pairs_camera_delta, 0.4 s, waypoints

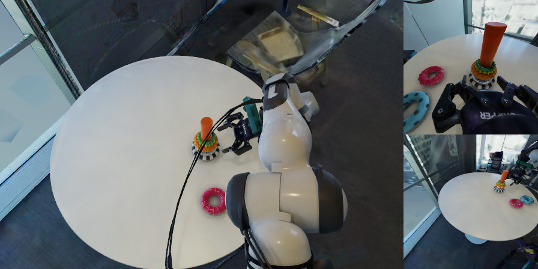R 65 22 1071, -86 37 35, -16 -85 50, 88. Camera 1013, 0 -51 -86

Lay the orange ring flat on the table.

position x=-39 y=-1 z=+15 rotation rx=-0.2 ry=+0.5 rz=+0.7
